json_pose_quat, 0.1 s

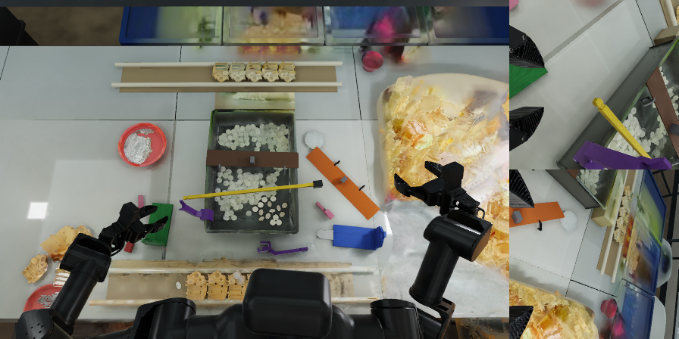R 481 -442 297, 76 30 -57, 37 -93 0, 105. L 374 401 106, 52 -48 -70, -66 -75 2, 47. Camera 74 59 1389, 35 0 -94, 0 -100 0
{"right": {"position": [0.481, -0.442, 0.297], "rotation": [0.086, -0.871, -0.169, -0.454], "gripper": 0.105}, "left": {"position": [0.374, 0.401, 0.106], "rotation": [0.146, 0.865, -0.321, 0.357], "gripper": 0.047}}

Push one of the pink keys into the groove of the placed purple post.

{"left": {"position": [0.371, 0.415, 0.098], "rotation": [0.101, 0.896, -0.263, 0.344], "gripper": 0.048}}
